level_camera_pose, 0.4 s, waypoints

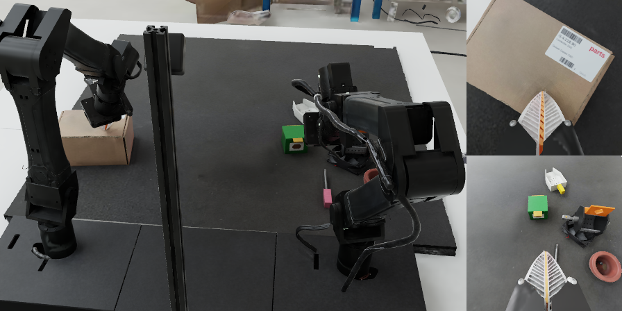R 191 660 985, -4 71 71, 100 0 6, 0. L -308 711 1105, -28 86 42, 83 -1 56, 0. Camera 813, 0 59 81, 100 0 0
R548665496496571571600500506000 L423678526472586542583499556000

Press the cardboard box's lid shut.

L423677526471586542583501556000
